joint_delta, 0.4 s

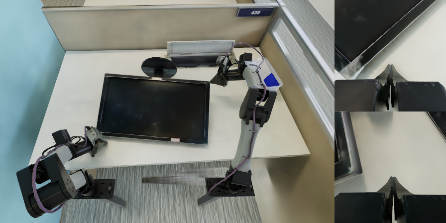R joints -11 139 123 -53 -61 -68, 539 -287 99, 34 82 -45, 93 -38 0, 0. L joints 30 68 13 -16 62 68, 208 274 24, 58 -69 -43, -77 -64 -1, 0. Camera -134 -8 870, 52 -3 -85, -2 -100 2

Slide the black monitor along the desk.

R501506505488491497500 L501500497500507500500
